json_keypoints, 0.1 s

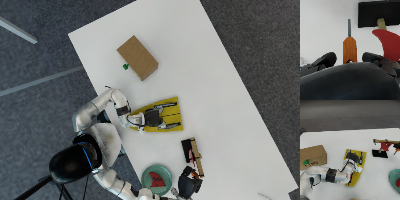R 368 -336 142, 61 -13 -78, 24 97 2, 46, tips -25 54 123, -26 114 123, -53 48 55. L 291 8 36, 0 -1 -100, 81 -58 0, 16, tips 23 70 120, 27 103 117, 58 47 55. Camera 298 64 1049, 2 4 -100, 92 -40 0
{"right": {"points": [295.5, -320.5, 235.5, 360.6, -368.5, 140.9, 376.3, -304.2, 142.2], "thumb": [-25.4, 53.7, 122.7], "index": [-25.6, 113.9, 123.5], "middle": [-53.4, 47.6, 54.9]}, "left": {"points": [291.2, 9.0, 156.0, 305.6, -2.2, 36.1, 276.2, 18.9, 36.0], "thumb": [22.7, 70.1, 119.6], "index": [27.4, 103.3, 117.3], "middle": [58.0, 47.0, 55.4]}}

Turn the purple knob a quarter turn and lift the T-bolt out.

{"right": {"points": [296.0, -318.3, 234.0, 359.7, -368.9, 138.6, 376.1, -298.7, 139.6], "index": [-25.6, 114.0, 123.5], "middle": [-53.4, 47.6, 54.8]}, "left": {"points": [291.1, 8.8, 156.2, 299.0, 2.2, 36.2, 282.8, 13.9, 36.1], "thumb": [22.7, 69.9, 119.7], "index": [27.4, 103.4, 117.3], "middle": [58.0, 47.0, 55.3]}}
